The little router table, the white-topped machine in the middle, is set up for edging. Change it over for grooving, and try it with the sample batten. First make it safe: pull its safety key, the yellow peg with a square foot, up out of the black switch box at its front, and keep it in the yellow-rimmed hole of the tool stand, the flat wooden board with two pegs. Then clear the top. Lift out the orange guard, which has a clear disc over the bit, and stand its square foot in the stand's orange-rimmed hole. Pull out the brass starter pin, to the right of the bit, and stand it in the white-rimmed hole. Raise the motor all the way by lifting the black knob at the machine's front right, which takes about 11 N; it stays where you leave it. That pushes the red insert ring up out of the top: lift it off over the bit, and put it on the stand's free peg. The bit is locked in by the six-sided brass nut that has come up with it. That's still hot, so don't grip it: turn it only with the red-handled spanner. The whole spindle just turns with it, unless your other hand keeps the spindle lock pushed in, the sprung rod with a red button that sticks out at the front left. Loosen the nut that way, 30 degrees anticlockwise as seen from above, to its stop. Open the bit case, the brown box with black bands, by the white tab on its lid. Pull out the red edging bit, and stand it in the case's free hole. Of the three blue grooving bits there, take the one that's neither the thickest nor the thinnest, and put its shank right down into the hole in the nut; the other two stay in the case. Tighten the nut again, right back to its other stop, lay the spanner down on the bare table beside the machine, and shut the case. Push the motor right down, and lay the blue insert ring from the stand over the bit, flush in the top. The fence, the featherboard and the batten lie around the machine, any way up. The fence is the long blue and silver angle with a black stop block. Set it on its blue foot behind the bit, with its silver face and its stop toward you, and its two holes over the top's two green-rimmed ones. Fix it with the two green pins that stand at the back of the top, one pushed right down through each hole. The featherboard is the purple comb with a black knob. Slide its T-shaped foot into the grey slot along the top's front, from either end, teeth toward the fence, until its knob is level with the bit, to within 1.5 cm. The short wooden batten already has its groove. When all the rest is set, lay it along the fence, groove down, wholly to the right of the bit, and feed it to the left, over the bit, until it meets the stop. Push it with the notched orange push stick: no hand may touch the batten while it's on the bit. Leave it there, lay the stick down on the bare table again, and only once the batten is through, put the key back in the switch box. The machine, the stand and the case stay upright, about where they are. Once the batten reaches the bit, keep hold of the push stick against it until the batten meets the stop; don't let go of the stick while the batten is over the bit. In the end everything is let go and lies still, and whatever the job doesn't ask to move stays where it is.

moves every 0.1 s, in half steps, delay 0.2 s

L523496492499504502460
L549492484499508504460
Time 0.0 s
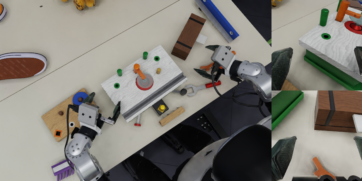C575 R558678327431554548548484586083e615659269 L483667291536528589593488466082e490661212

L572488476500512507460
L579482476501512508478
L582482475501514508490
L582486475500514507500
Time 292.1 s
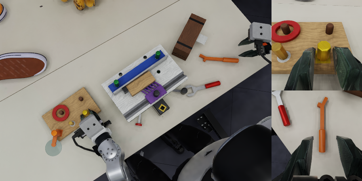C575 R588669330444583504509501600033e621628283 L462683282443537573579499562020e504670206

L498500499500500500486
L498500499500500500486
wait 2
L497492500
L496484502
L496474502
L499468502
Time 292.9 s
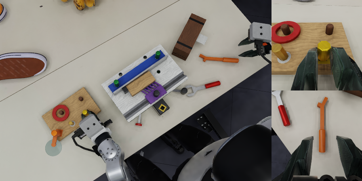C575 R588669330444583504509501600033e621628283 L462683282443537573579499562016e504669206

L499454502
L499446502
L503418500500516500490
L504394498498530499490
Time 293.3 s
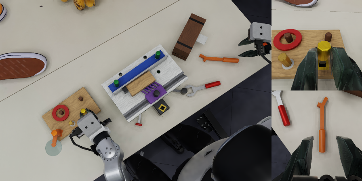C575 R588669330444583504509501600033e621628283 L462677282443537573579499562016e501668208

L524394500498542499490
L550414502500546497490
L572450503498544496490
L582468503500540497490
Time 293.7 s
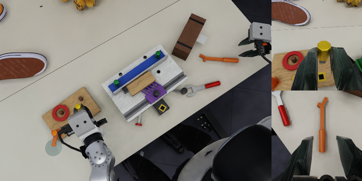C575 R588669330444583504509501600033e621628283 L465658283459536584590500544016e492662210

L576484504500532497490
L575488502500530500490
L578494505500530500490e494490488
L585496505500530500490e494490488
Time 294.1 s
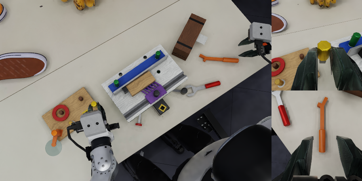C575 R588669330444583504509501600033e621628283 L478654283479537591597499523016e490659209

L561500505500520497490
L564502504500520497490
L568504505498524499490
L585502505498530499490
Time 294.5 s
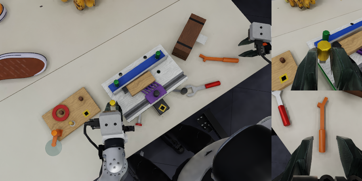C575 R588669330444583504509501600033e621628283 L489653284491536593600500510016e489658209

L561502505500522497490
L562504503500522497490
L568504505498524499490e494496515
L585502505498528499490e491492523
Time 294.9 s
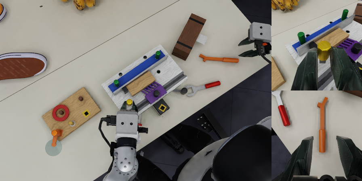C575 R588669330444583504509501600033e621628283 L501653284504536593600500495016e489658211

L562504503497520498490
L562514503498524496490
L566520504497528498490
L565518505500528500490
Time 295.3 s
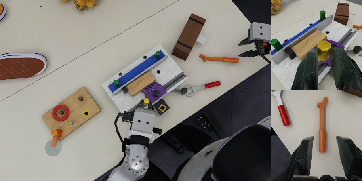C575 R588669330444583504509501600033e621628283 L513653285518536592598500481016e488658214

L549538504498528503490
L536550504499528502490
L522556504498524503490
L510536507502514504490e499494470
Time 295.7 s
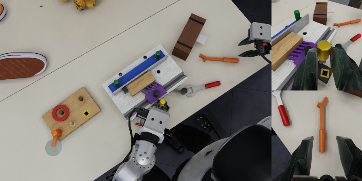C575 R588669330444583504509501600033e621628283 L525657285536535586593498462016e491662216

L504532505500512503490e491486471
L500530503500510500490
L498530503500508500490
L498526503500506500490
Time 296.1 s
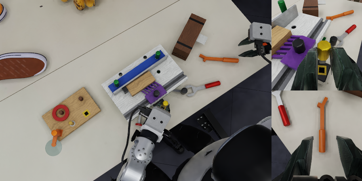C575 R588669330444583504509501600033e621628283 L527664285544536582588499453016e493662211

L498522503
L498520503500504500490
L497520500500504500490
L497522500499506502490
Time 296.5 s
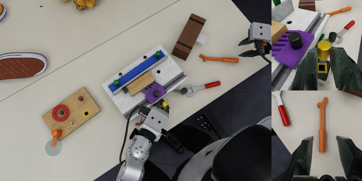C575 R588669330444583504509501600033e621628283 L528668285548536580586499449016e493662208

L497518500
L496512502
L496506502
L497504500
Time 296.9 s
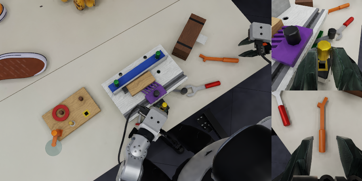C575 R588669330444583504509501600033e621628283 L528670285551536578584499446016e493662207

L497504500
L497504500
L497502500
hold
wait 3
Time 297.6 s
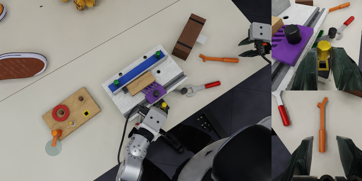C575 R588669330444583504509501600033e621628283 L527671285551536578584499446016e493662207

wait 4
L502508497
L505514494
L504516495
L502516497
L503516500
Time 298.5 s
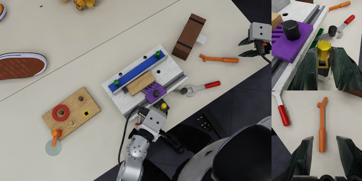C575 R588669330444583504509501600033e621628283 L527672285550536579585499447016e493662206

L503516500
L503512500
L504510501
L504514501
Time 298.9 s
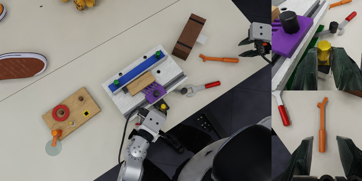C575 R588669330444583504509501600033e621628283 L527675285550536579585499447016e494662205

L503516502
L503512500
L503508500
L503504500
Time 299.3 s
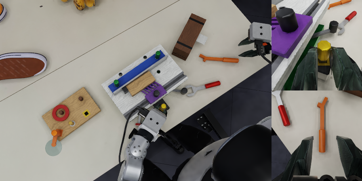C575 R588669330444583504509501600033e621628283 L528676285550536579584499446016e494663205

L503504500
hold
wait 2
L501506498
L500512500
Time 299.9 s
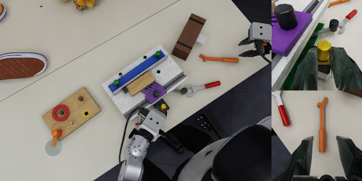C575 R588669330444583504509501600033e621628283 L528677285550536578584499446016e495663205

L499510502
L499506502
hold
hold
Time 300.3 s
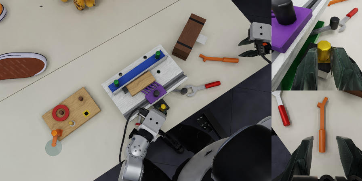C575 R588669330444583504509501600033e621628283 L528678285550536578584499446016e495663205

hold
L500500500499500502514
L500498500499500502513
L500498500499500502510
L503496500
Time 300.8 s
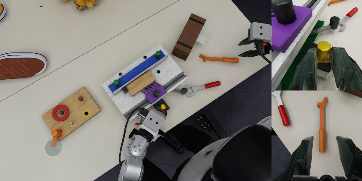C575 R588669330444583504509501600033e621628283 L527679285550537578584499446022e495663205

hold
hold
hold
hold
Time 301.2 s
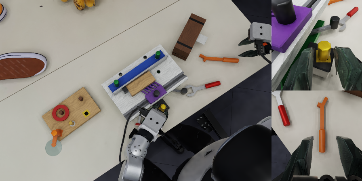C575 R588669330444583504509501600033e621628283 L528679285550537578584499446027e495663205

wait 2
L489484485
L479468468
L468436449
L463414441
L469410451
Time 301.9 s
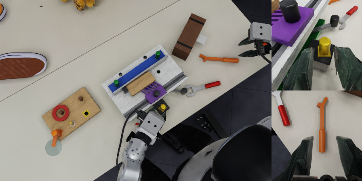C575 R588669330444583504509501600033e621628283 L525676282549538578585500447027e493660202

L477410464505502496500
L487444481
L491474491e494476488
L496492499e496488495
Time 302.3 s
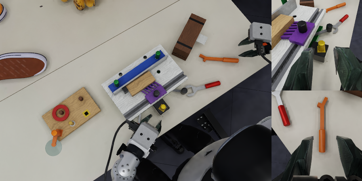C575 R588669330444583504509501600033e621628283 L520662273550537578584501446027e490651194

L496498499
L494502501
L494502501
L494500501
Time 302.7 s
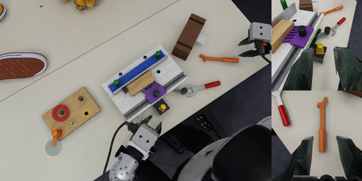C575 R588669330444583504509501600033e621628283 L520660273551537578583501445027e489648193

hold
hold
hold
hold
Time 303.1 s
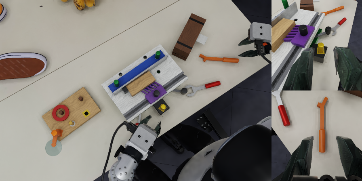C575 R588669330444583504509501600033e621628283 L519660273551536578584500446027e490648193

hold
hold
hold
hold
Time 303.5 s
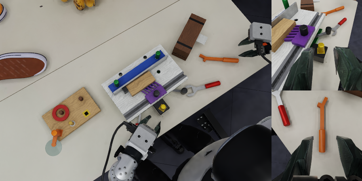C575 R588669330444583504509501600033e621628283 L519660273550536578584500446027e490648193

hold
hold
hold
hold
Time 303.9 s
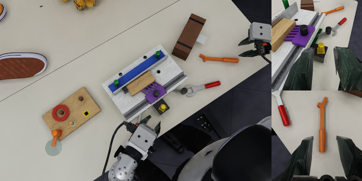C575 R588669330444583504509501600033e621628283 L519660273550536578584500446027e490648193

hold
hold
hold
hold
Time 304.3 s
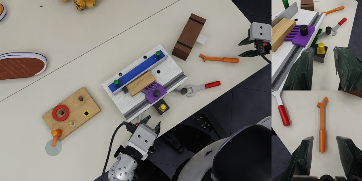C575 R588669330444583504509501600033e621628283 L519660273550536578584500446027e490648193

done
